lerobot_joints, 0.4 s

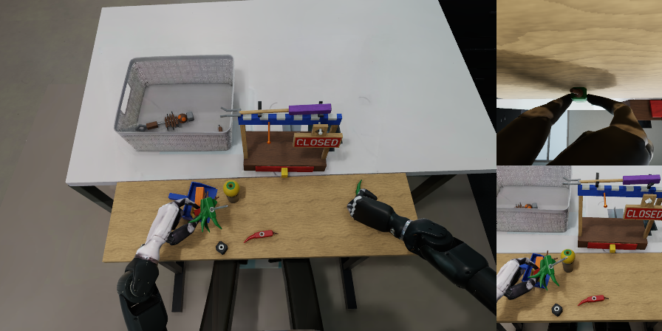R joints -30 -59 57 5 -101 -2 -23, 453 -304 9, 76 -8 -64, 10 99 0, 15, tips 3 94 165, 2 131 184, -10 96 122, -27 101 119, -48 106 117. L joints -7 0 16 -24 38 8 -44, 413 134 95, 33 -81 -49, 93 17 33, 15, tips -4 107 162, -3 144 171, 7 109 114, 24 112 115, 42 111 114. Camera 146 -12 862, 45 2 -89, -4 -100 -4
{"right_j1.pos": -29.9, "right_j2.pos": -58.7, "right_j3.pos": 56.7, "right_j4.pos": 5.2, "right_j5.pos": -101.2, "right_j6.pos": -1.6, "right_j7.pos": -23.0, "right_grip.pos": 16, "right_thumb_x.pos": 2.5, "right_thumb_y.pos": 94.1, "right_thumb_z.pos": 165.3, "right_index_x.pos": 1.5, "right_index_y.pos": 130.5, "right_index_z.pos": 183.9, "right_middle_x.pos": -10.4, "right_middle_y.pos": 95.9, "right_middle_z.pos": 121.6, "right_ring_x.pos": -27.3, "right_ring_y.pos": 101.2, "right_ring_z.pos": 119.4, "right_little_x.pos": -47.9, "right_little_y.pos": 105.7, "right_little_z.pos": 117.2, "left_j1.pos": -7.0, "left_j2.pos": 0.3, "left_j3.pos": 16.0, "left_j4.pos": -24.2, "left_j5.pos": 37.8, "left_j6.pos": 7.5, "left_j7.pos": -44.1, "left_grip.pos": 16, "left_thumb_x.pos": -4.1, "left_thumb_y.pos": 107.0, "left_thumb_z.pos": 162.4, "left_index_x.pos": -2.9, "left_index_y.pos": 144.0, "left_index_z.pos": 171.0, "left_middle_x.pos": 6.6, "left_middle_y.pos": 109.4, "left_middle_z.pos": 114.1, "left_ring_x.pos": 24.3, "left_ring_y.pos": 112.2, "left_ring_z.pos": 115.2, "left_little_x.pos": 42.3, "left_little_y.pos": 110.8, "left_little_z.pos": 113.8}

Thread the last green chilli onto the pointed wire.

{"right_j1.pos": -31.0, "right_j2.pos": -62.7, "right_j3.pos": 54.2, "right_j4.pos": -7.0, "right_j5.pos": -97.2, "right_j6.pos": -4.4, "right_j7.pos": -17.4, "right_grip.pos": 0, "right_thumb_x.pos": 2.5, "right_thumb_y.pos": 94.1, "right_thumb_z.pos": 165.3, "right_index_x.pos": 1.5, "right_index_y.pos": 130.5, "right_index_z.pos": 183.9, "right_middle_x.pos": -10.4, "right_middle_y.pos": 95.9, "right_middle_z.pos": 121.6, "right_ring_x.pos": -27.2, "right_ring_y.pos": 101.2, "right_ring_z.pos": 119.3, "right_little_x.pos": -47.9, "right_little_y.pos": 105.7, "right_little_z.pos": 117.2, "left_j1.pos": -7.2, "left_j2.pos": 0.4, "left_j3.pos": 15.8, "left_j4.pos": -24.0, "left_j5.pos": 37.6, "left_j6.pos": 7.3, "left_j7.pos": -44.3, "left_grip.pos": 0, "left_thumb_x.pos": -4.2, "left_thumb_y.pos": 106.3, "left_thumb_z.pos": 162.7, "left_index_x.pos": -2.9, "left_index_y.pos": 143.3, "left_index_z.pos": 170.8, "left_middle_x.pos": 6.6, "left_middle_y.pos": 109.4, "left_middle_z.pos": 114.1, "left_ring_x.pos": 24.3, "left_ring_y.pos": 112.2, "left_ring_z.pos": 115.2, "left_little_x.pos": 42.3, "left_little_y.pos": 110.8, "left_little_z.pos": 113.8}
